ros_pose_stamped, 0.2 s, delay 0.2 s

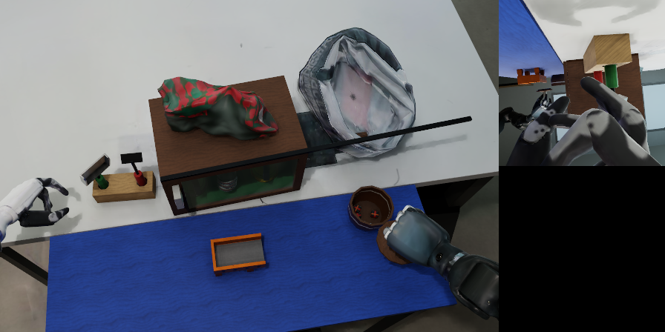R 396 -290 101, 3 6 -100, 63 77 7, 18, tips -74 90 151, -80 132 160, -83 101 130, -110 121 131, -97 103 84. L 556 370 82, 11 -91 -41, 99 8 10, 28, tips 65 97 154, 69 147 160, 74 111 130, 101 133 132, 88 112 84. Camera 140 38 957, 46 -5 -89, -11 -99 0
right_pose: {position: {x: 0.3958, y: -0.2895, z: 0.1010}, orientation: {x: 0.337, y: 0.941, z: 0.034, w: 0.003}}
right_gripper: {position: 0.0179}
right_thumb: {thumb_x: -0.0740, thumb_y: 0.0903, thumb_z: 0.1509}
right_index: {index_x: -0.0800, index_y: 0.1323, index_z: 0.1599}
right_middle: {middle_x: -0.0828, middle_y: 0.1013, middle_z: 0.1297}
right_ring: {ring_x: -0.1103, ring_y: 0.1209, ring_z: 0.1308}
right_little: {little_x: -0.0965, little_y: 0.1033, little_z: 0.0844}
left_pose: {position: {x: 0.5565, y: 0.3696, z: 0.0818}, orientation: {x: 0.588, y: 0.598, z: -0.339, w: 0.427}}
left_gripper: {position: 0.0280}
left_thumb: {thumb_x: 0.0653, thumb_y: 0.0966, thumb_z: 0.1545}
left_index: {index_x: 0.0693, index_y: 0.1466, index_z: 0.1598}
left_middle: {middle_x: 0.0738, middle_y: 0.1108, middle_z: 0.1300}
left_ring: {ring_x: 0.1013, ring_y: 0.1330, ring_z: 0.1324}
left_little: {little_x: 0.0885, little_y: 0.1119, little_z: 0.0838}

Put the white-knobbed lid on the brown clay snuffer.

right_pose: {position: {x: 0.4595, y: -0.2708, z: 0.1166}, orientation: {x: 0.292, y: 0.955, z: 0.045, w: 0.012}}
right_gripper: {position: 0.0000}
right_thumb: {thumb_x: -0.0741, thumb_y: 0.0902, thumb_z: 0.1509}
right_middle: {middle_x: -0.0828, middle_y: 0.1013, middle_z: 0.1296}
left_pose: {position: {x: 0.5565, y: 0.3699, z: 0.0816}, orientation: {x: 0.588, y: 0.598, z: -0.339, w: 0.427}}
left_gripper: {position: 0.0332}
left_thumb: {thumb_x: 0.0653, thumb_y: 0.0970, thumb_z: 0.1544}
left_index: {index_x: 0.0693, index_y: 0.1461, index_z: 0.1597}
left_middle: {middle_x: 0.0737, middle_y: 0.1107, middle_z: 0.1299}
